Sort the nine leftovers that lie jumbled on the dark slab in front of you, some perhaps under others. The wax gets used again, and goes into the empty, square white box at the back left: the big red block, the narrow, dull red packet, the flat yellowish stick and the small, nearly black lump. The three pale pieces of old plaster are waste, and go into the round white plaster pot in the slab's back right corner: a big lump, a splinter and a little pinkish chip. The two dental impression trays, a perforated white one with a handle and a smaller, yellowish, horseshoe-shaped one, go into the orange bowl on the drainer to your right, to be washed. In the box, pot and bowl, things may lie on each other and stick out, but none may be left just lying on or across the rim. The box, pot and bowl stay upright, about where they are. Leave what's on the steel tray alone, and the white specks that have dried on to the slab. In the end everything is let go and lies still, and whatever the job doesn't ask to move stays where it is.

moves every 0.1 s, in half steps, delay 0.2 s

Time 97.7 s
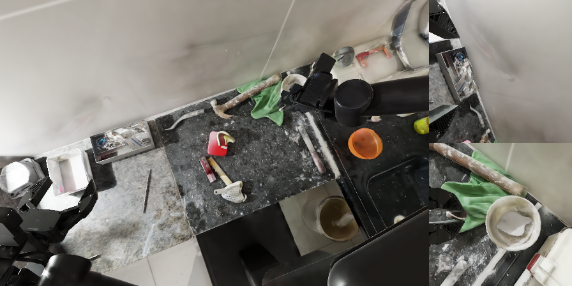C577 R574701334497598521588512454015e642592294 L418654262504557582600500496103e487649180

R569470538502500505490e546468472
R541482521e528482482
R516494508e511494493
hold
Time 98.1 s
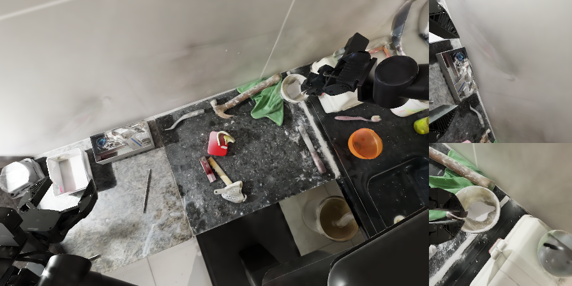C577 R590694345493597525587518455015e653584288 L418654262504557582600500496103e487649180

hold
R501502496
R501502496
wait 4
R494520511
R489540524
R484556528
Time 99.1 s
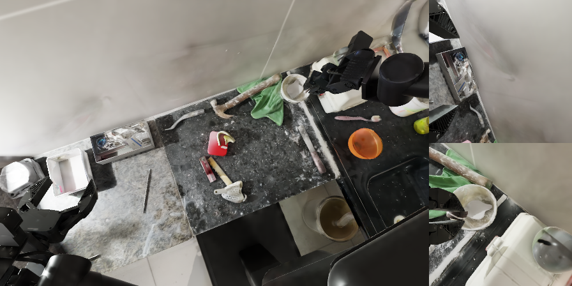C577 R591694346493597525587518454015e653584288 L418654262504557582600500496103e487649180

R485564529
R491546518
R498538506
R499538502
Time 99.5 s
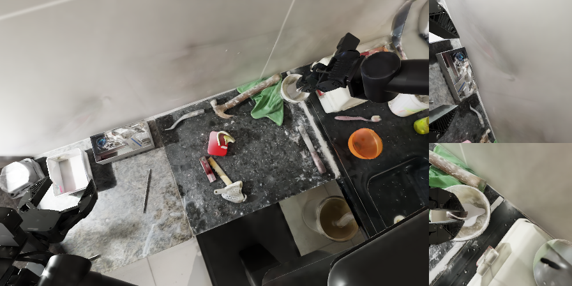C577 R588704352493597525587518454015e646588293 L418654262504557582600500496103e487649180

R499528496500500500514
R499512496500500500514e501512496
R498502499500500500512
R499500502500500500505
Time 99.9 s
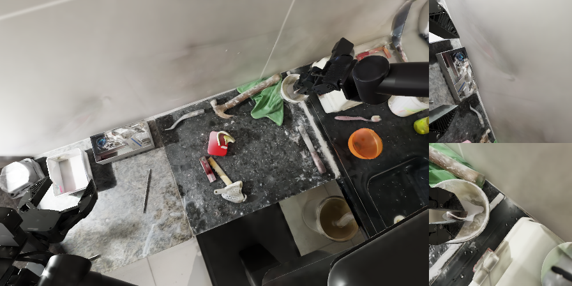C577 R588710353493597525587518454019e643591294 L418654262504557582600500496103e487649180

hold
hold
hold
hold
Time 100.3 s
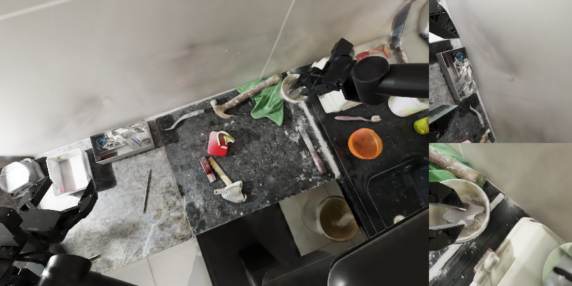C577 R588710353493597525587518454027e643591293 L418654262504557582600500496103e487649180

R501474498500500500506
R501448496500500500506
R505426487502500501540
R509418474503500503540
R504450482501500503533
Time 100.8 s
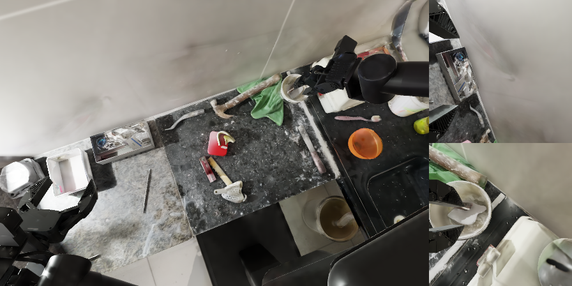C577 R589704351494597524587517454037e646589292 L418654262504557582600500496103e487649180

R501482498502502501515
R496494501502500501506
R496498501
R499498502
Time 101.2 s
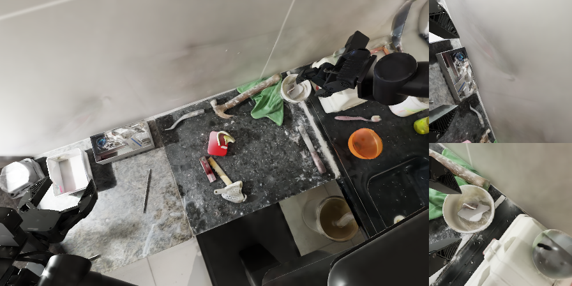C577 R590696348493597525587518454074e652585289 L418654262504557582600500496103e487649180

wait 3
R486502497498496499500e492502505
R454508486495486496500e472508520
R408516465489472494500e443520535
R366524441486458491500e416530544
